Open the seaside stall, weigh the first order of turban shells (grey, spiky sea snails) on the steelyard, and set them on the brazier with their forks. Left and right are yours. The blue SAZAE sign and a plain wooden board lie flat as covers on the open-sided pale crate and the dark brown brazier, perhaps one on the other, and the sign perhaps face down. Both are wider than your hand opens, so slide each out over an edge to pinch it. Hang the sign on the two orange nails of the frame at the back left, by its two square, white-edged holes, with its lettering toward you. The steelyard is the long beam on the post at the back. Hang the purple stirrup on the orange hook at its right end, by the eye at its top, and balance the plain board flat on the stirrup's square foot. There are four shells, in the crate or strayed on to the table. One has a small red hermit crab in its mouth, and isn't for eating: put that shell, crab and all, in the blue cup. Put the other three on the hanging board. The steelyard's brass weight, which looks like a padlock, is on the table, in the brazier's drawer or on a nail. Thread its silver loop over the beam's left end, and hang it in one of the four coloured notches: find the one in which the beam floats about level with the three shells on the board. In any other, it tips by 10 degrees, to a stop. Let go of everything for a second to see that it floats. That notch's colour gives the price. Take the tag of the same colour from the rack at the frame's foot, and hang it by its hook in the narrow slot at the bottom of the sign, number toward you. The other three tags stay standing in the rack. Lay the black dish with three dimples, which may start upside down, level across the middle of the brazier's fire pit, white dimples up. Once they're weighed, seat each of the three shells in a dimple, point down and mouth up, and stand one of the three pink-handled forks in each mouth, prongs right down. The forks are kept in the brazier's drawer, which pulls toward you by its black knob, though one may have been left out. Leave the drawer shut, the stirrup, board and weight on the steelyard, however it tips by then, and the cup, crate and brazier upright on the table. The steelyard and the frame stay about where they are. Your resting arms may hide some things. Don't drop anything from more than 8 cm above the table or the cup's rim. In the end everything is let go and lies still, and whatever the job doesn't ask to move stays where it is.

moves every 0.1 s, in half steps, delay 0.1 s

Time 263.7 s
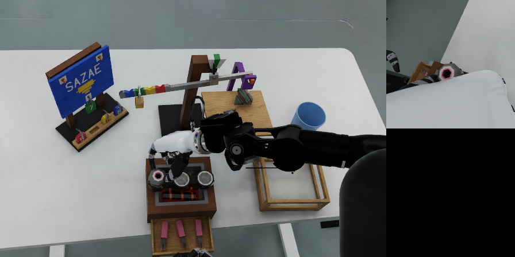C559 R506695333449563441448533579043e594624314 L521706293495567574600498508030e459651203

hold
hold
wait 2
R500500500500500500513
R500500500500500500513
R500500500500500500508
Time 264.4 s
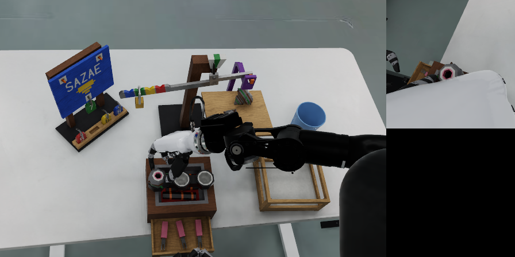C559 R506695333449563441448533579054e594624314 L521706293495567574600498508030e459651203

hold
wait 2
R509492509
R516482516
R523470525
R527464529
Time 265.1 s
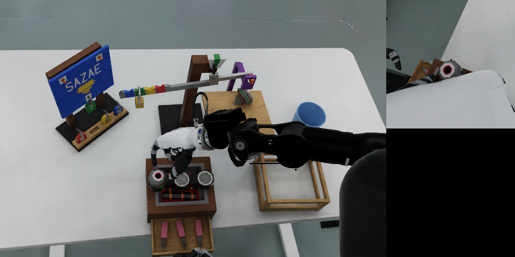C559 R508693335450563441448533579054e595623314 L521706293495567574600498508030e459651203

R523470525
R516480518
R507490507
R502496502
hold
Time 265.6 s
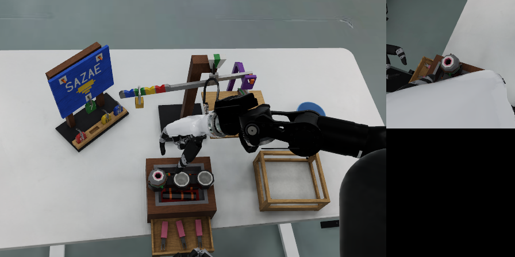C559 R512688339450563441448532579054e599619315 L521706293495567574600498508030e459651203

hold
R511486495504500502500
R521474491506502503500
R548448484512502503500
R569428478517504506500
R588434503518508514500
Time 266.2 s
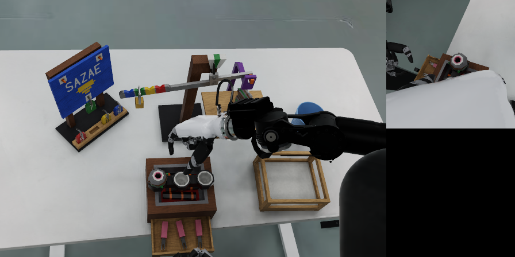C559 R519681336448565445448526581054e609615314 L521706293495567574600498508030e459651203

R599452528516512520500e617460468
R612474560511516524500e616480460
R616482575509518525500
R619492581507520525500
R617494579507520525500
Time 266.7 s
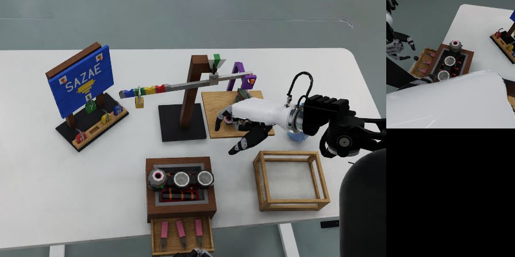C559 R543671346430559459454506588054e635610307 L521706293495567574600498508030e459651203

R617494583505520525500
R615496583505520525500
R586510589494520517500
R557522594483518510500
R507534594468514498500
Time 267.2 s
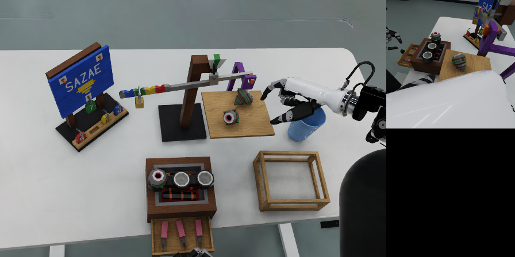C559 R569671370413542473470500595054e644616301 L521706293495567574600498508030e459651203

R477544592459510491500
R467526556475504493500
R474516535484502496500
R482518530484502496500
R485512522490502497500
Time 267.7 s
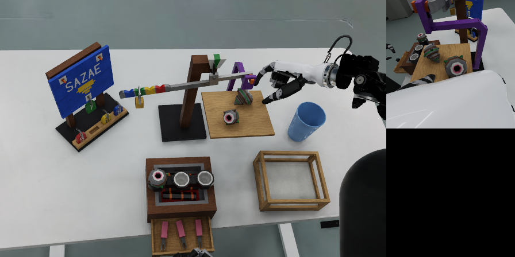C559 R566677383414540468476523594054e628621311 L521706293495567574600498508030e459651203

R489504507
R496500500
hold
hold
R492504497
R485506494
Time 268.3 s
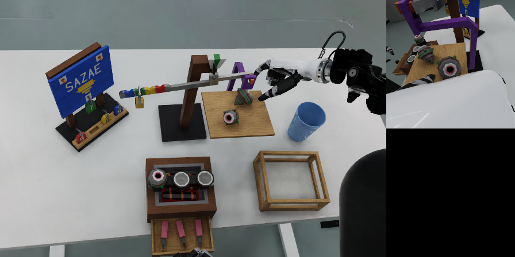C559 R564678385414540468477526594054e622622313 L521706293495567574600498508030e459651203

R485506494
R485508494
R485508494
R483508494
R485508494
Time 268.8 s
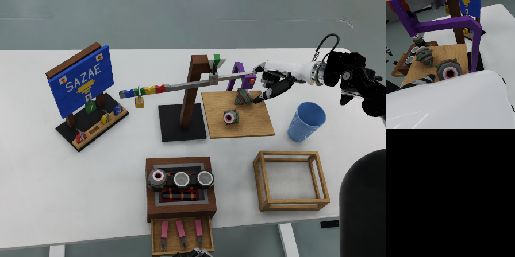C559 R561680384414540468477526594054e622623313 L521706293495567574600498508030e459651203

R485508494
R485508494
R486506496
R492504497
hold
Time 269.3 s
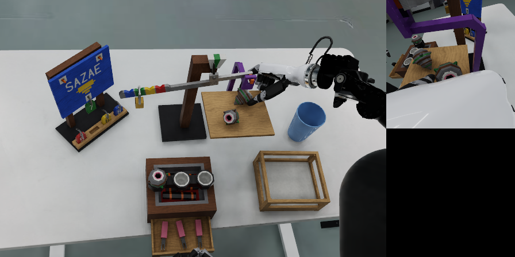C559 R558681383414540468477526594055e621623313 L521706293495567574600498508030e459651203

hold
hold
R500500500500498502460
R500500500500498500460
R502502500500500500461
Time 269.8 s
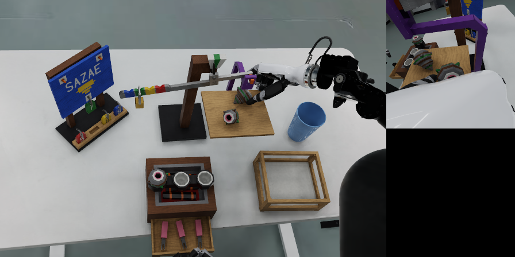C559 R557681383414539467476526594044e621624313 L521706293495567574600498508030e459651203

R500502500500500500461
R500500500500500500461
R503484504
R505470509
R508450517
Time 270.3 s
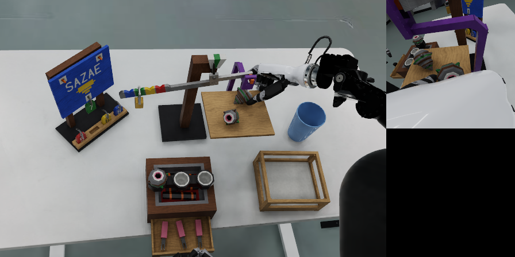C559 R557680383415540467476527593045e620623313 L521706293495567574600498508030e459651203

R509438523
R506448519
R501466512
R498484504
R498492502
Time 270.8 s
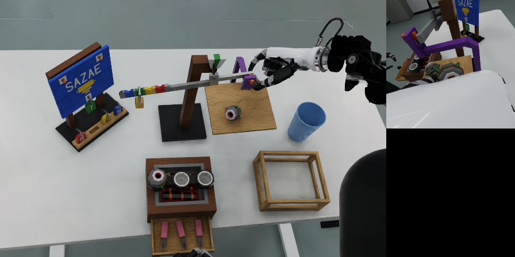C559 R560670387414540467477526594045e619619314 L521706293495567574600498508031e459651203

R496496500
R496498500
hold
hold
hold
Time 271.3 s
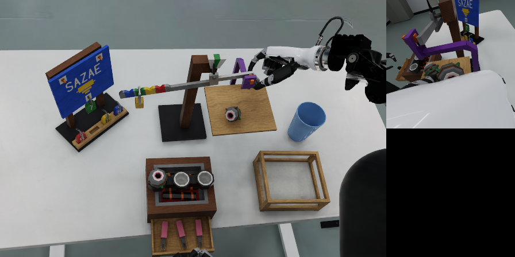C559 R559670387414540467476526594045e618619314 L521706293495567574600498508031e459651203

hold
hold
hold
hold
hold
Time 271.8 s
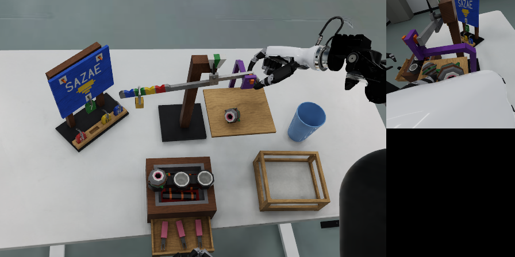C559 R559670387414540467476526594045e618619314 L521706293495567574600498508031e459651203

hold
hold
hold
hold
hold
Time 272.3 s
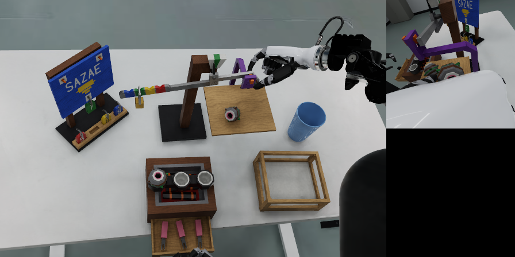C559 R559670387414540467476526594045e619619314 L521706293495567574600498508031e459651203

hold
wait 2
R508502485505498491490
R516504470512496483490
R531506443520492468490
R532506450518494472490
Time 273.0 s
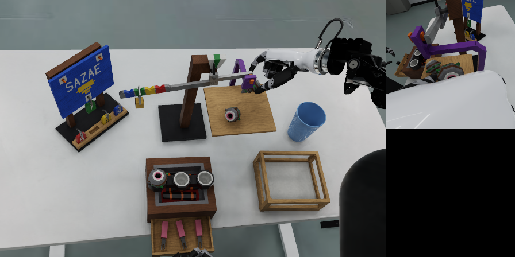C559 R562671381421553469477521595045e626614311 L521706293495567574600498508031e459651203

R537502430525490463490
R531512409532482450490
R510512388535468448490
R460516398527452461490
R420522410518440470490
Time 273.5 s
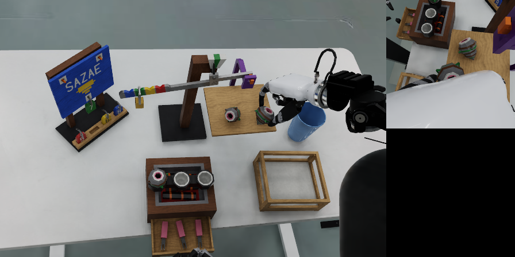C559 R565673362450583474465508593045e635604305 L521706293495567574600498508031e459651203

R397526417521436476490
R393530420525436479490
R390532426530440486490
R385534432533442492490
R391536436531446496490
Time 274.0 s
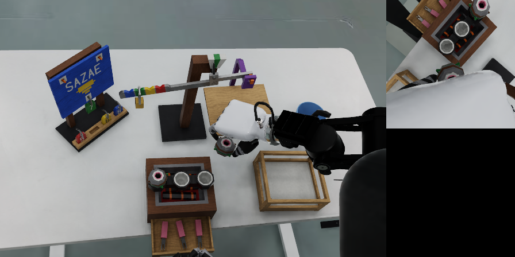C559 R537679344482596480419497559045e619603311 L521706293495567574600498508031e459651203

R397538439531450498490
R426530459522466499490
R453522470512480499490
R481510492506492501490e490518503
R497504496e502514502
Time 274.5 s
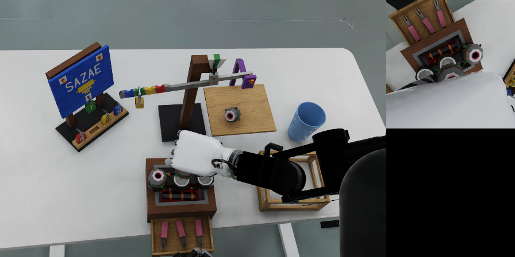C559 R519685334486599493406489533045e606607314 L521706293495567574600498508031e459651203

R504502502
R503500504
R502502502
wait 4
R502510500509500493490
R502520500518500488490
R497532492511498491490
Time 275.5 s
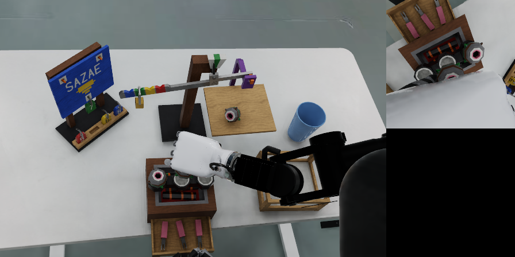C559 R520686336489599497406490534045e605609314 L521706293495567574600498508031e459651203

R495540489504496497490
R499534496e501540504
R499524496e508538503
R499512496
R502508498
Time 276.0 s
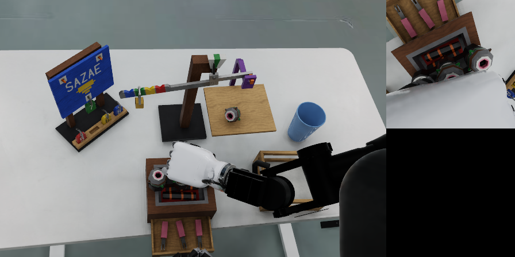C559 R519692335491600502406491532045e603615315 L521706293495567574600498508031e459651203

R502508496498500498514
R502508496498500498508
R503508494498500498507e504510500
R503508494e504510500
R503506494
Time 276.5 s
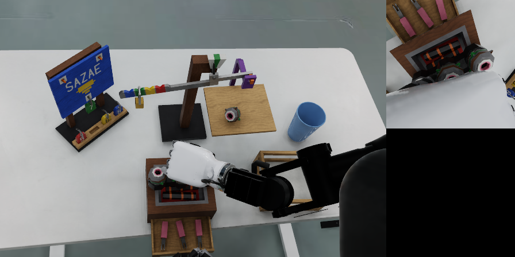C559 R520693335491600502406491532045e603616315 L521706293495567574600498508031e459651203

hold
R500500498498500500506
R500500498500500500506
hold
hold
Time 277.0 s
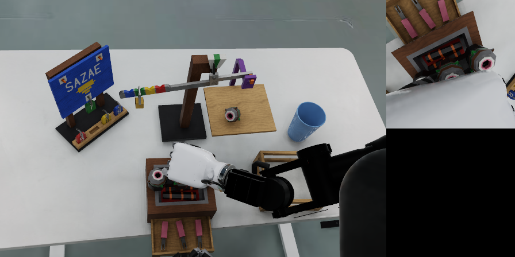C559 R520693335492600501406492533047e603617315 L521706293495567574600498508031e459651203

hold
hold
R500500500500500500512
R500500500500500500512
R500500500500500500508
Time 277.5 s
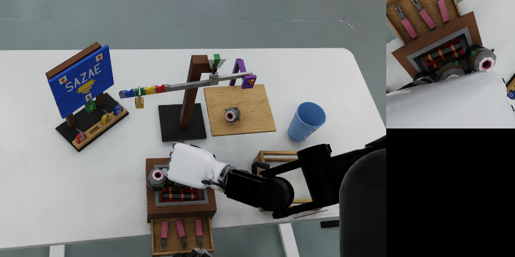C559 R520693335492600501406492533053e603617315 L521706293495567574600498508031e459651203

hold
hold
hold
R502486500
R504472499
R506454501
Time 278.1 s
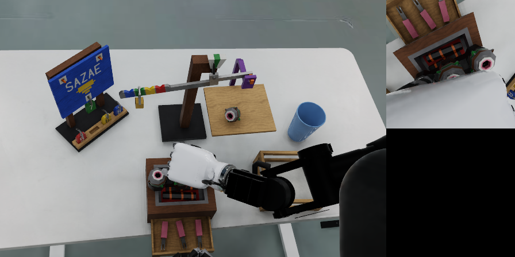C559 R520691334492600501406492532056e604616315 L521706293495567574600498508031e459651203

R508446501
R506456503e522486499
R504472500e518500500
R502490498
hold
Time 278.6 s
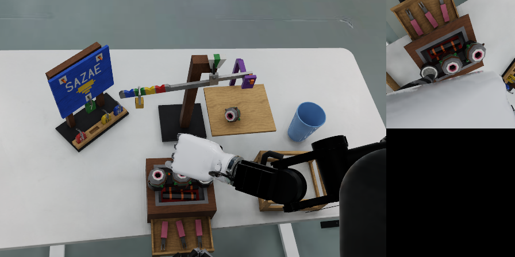C559 R521683334492600501406492532056e608612315 L521706293495567574600498508031e459651203

hold
hold
R509494511505502495500
R515488522509502489500
R532472550521504476493
R550462573531508463493
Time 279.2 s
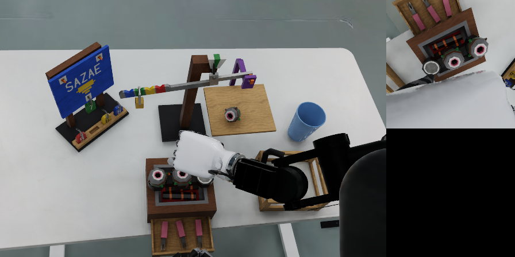C559 R524681337498600506406497533056e607609314 L521706293495567574600498508031e459651203

R559460590537508458492
R561470594540508455494e467466490
R561486594540510455495e460486495
R556498583536508456500
R539504557524504467500
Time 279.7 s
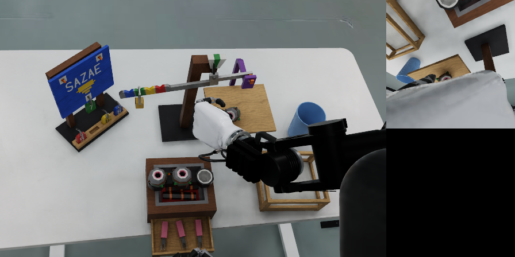C559 R540674359537586535412520544047e601601312 L521706293495567574600498508031e459651203

R522502537517502480500
R508500517509500491500
R501500506
hold
hold
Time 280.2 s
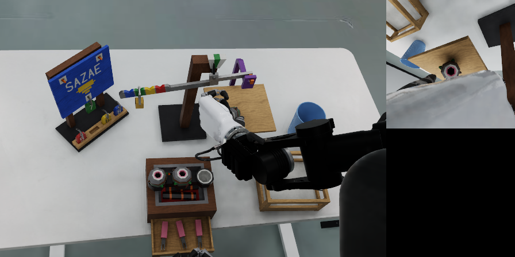C559 R545674366548577543416526548047e596601312 L521706293495567574600498508031e459651203

R501506506
R505512509
R505512507
R505512507
R507512509
R507514509
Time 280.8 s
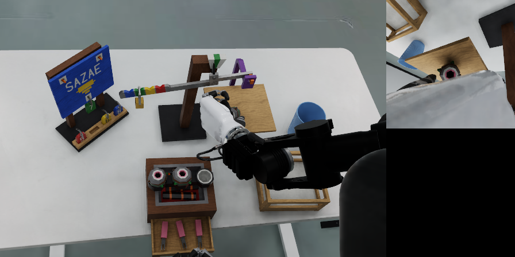C559 R546677367548576543416526547047e596603312 L521706293495567574600498508031e459651203

R507512509
R507510509e511518505
R507510509e511520505
R507510505
R504504502
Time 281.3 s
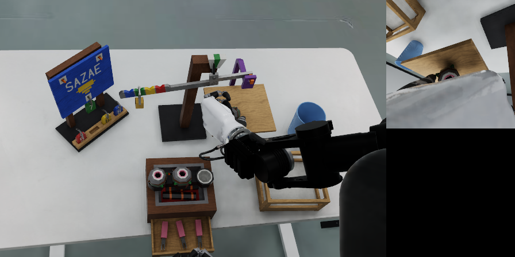C559 R547680369548576543416527547046e598606313 L521706293495567574600498508031e459651203

hold
hold
hold
R500500502500502500460
R500500502500502500460
R498500498500500500472
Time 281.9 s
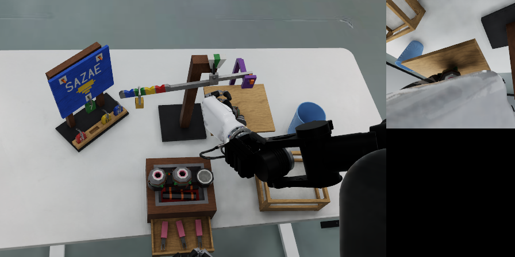C559 R548680370549576543416526548034e598606313 L521706293495567574600498508031e459651203

R498500498500500500472
R498502498500500500472
R500486500
R500470500
R502448502
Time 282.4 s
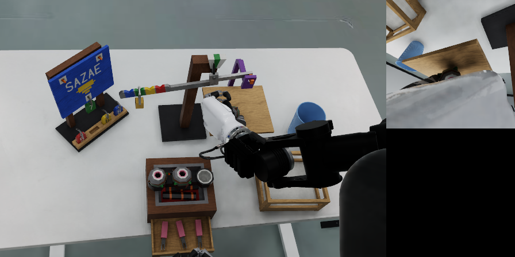C559 R547678369549576543416527548034e598605313 L521706293495567574600498508031e459651203

R502436502
R501448504
R501464504
R502484500
R502492502
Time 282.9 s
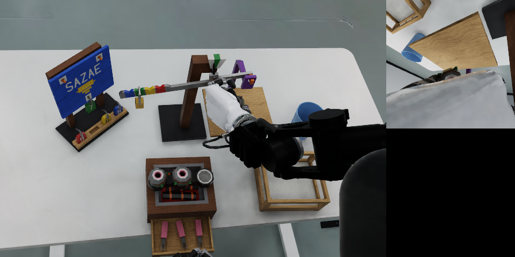C559 R547668369548576543416526548034e600597311 L521706293495567574600498508031e459651203

hold
hold
R496500487491500507490
R491500475482502514490
R481502445462502530490
R473508422446504544490
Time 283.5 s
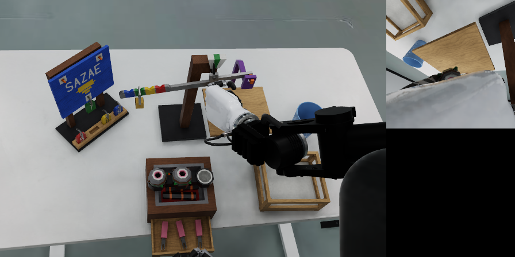C559 R545669363540587530414524544034e605598311 L521706293495567574600498508031e459651203

R467522411441506553490
R463540407439508557490
R465562409443510555490
R468576417449512552490
R481566439463510538490
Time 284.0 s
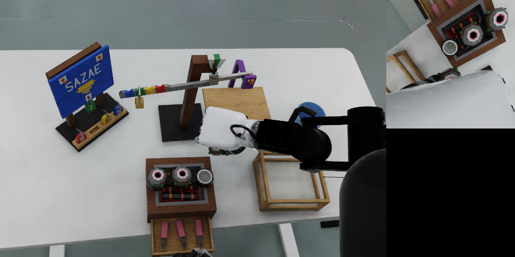C559 R536679342497599485409504542034e618606312 L521706293495567574600498508031e459651203

R490546463475508523490
R496520485489504511490
R499506496
hold
hold
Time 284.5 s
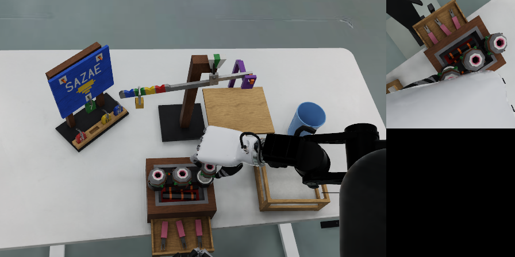C559 R533687335482594470411497545034e623617313 L521706293495567574600498508031e459651203

R501512506515502496490
R501526510529502491490
R497538496519498494490
R495542491506496499490
R499534496
R500524498
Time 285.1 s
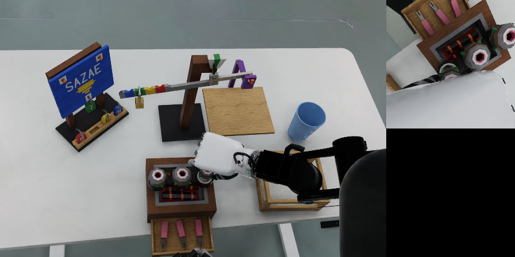C559 R533693337485598484411493545034e620620313 L521706293495567574600498508031e459651203

R502516496
R505516495
R507514493497500496514
R506512497497500496508
R506510497499500496507
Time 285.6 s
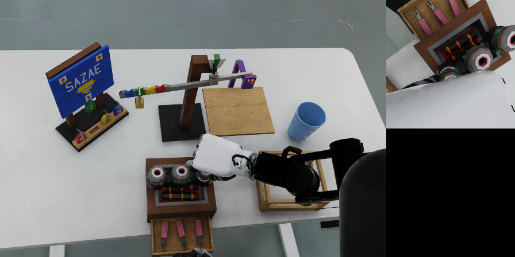C559 R533695337484597484411493545034e620621313 L521706293495567574600498508031e459651203

R504506500
R504504500
R502504500
R502502500500502500506
R502502500500502500506
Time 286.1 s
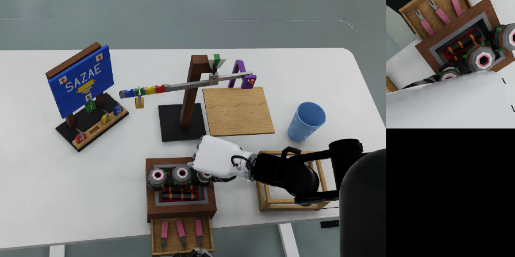C559 R533696337486598484411494545035e619621314 L521706293495567574600498508031e459651203

hold
R498498498
hold
hold
R498498500500500500513
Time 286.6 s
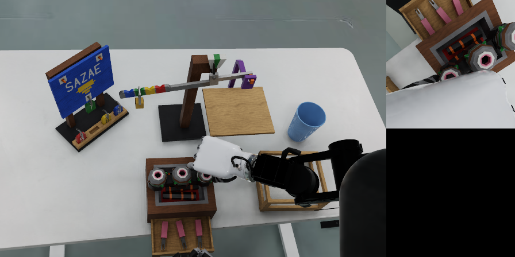C559 R534696336486598484411495546036e620621314 L521706293495567574600498508031e459651203

R498498500500500500513
R500498502500500500508
R500500500
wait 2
R502486502
R505472505
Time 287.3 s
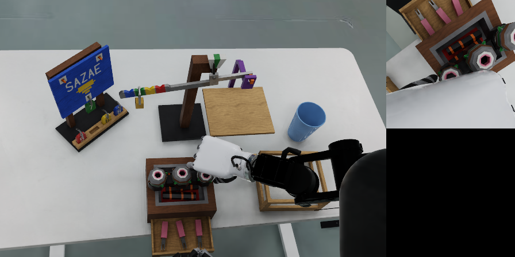C559 R534695336486598483411495546046e620621313 L521706293495567574600498508031e459651203

R509454507
R511448509
R509458509
R507472507
R504488502
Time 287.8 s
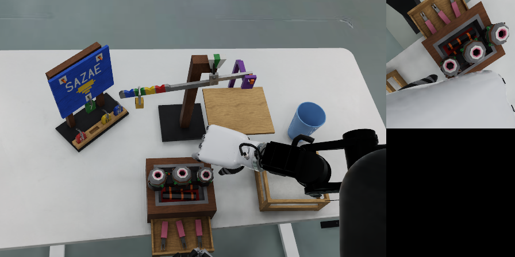C559 R535686338486598483411495546046e623615313 L521706293495567574600498508031e459651203

R502496500
hold
hold
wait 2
R500502498506494501500
R499506496514490500500
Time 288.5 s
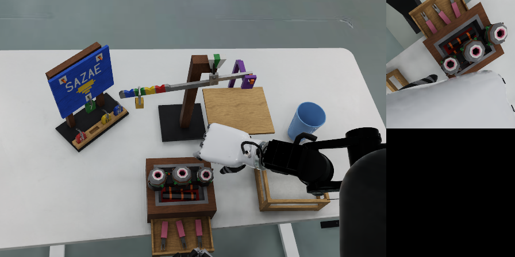C559 R535685338486598484411494545046e623614312 L521706293495567574600498508031e459651203

R495514489527480497496
R492518485537472496500
R492516483527478497500
R496512485516486498500
R497506494510492499500
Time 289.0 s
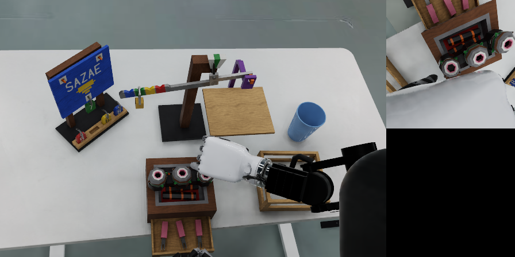C559 R534687337488599506405487527046e622615313 L521706293495567574600498508031e459651203

R499504494
hold
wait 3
R496508500
R496512500
R498514500
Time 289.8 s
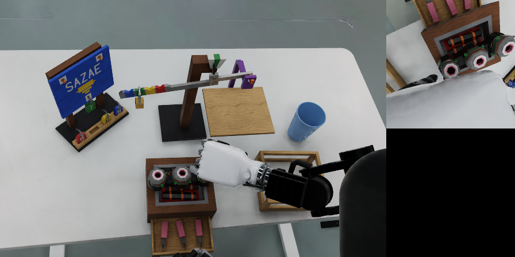C559 R534688336488599508404487524046e622616313 L521706293495567574600498508031e459651203

R498514502
R496516501
R496516501
R498514502e504524499
R498514502e506526499
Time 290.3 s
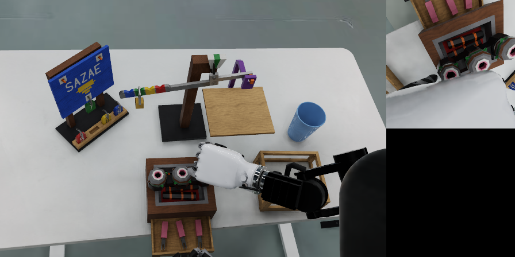C559 R533692336488599509404487524046e621619313 L521706293495567574600498508031e459651203

R500516502
R500510502
hold
hold
hold
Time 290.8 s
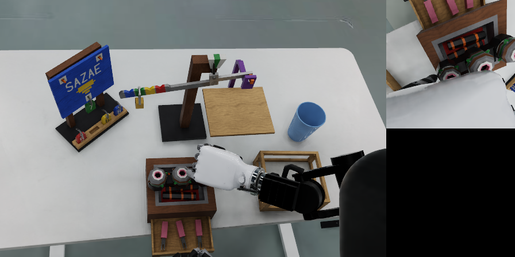C559 R533694336488599508404487525046e621622313 L521706293495567574600498508032e459651203

hold
R500500502498500500460
R500500502498500500460
R500500500500500500472
R500500500500500500472
R500500500500500500472
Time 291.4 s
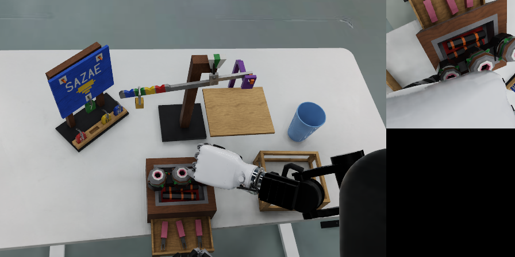C559 R533694336488599508404487525034e621622313 L521706293495567574600498508032e459651203

R500490496
R500480496
R500480500486500500490
R501488504474500499490
R503490512472502501490
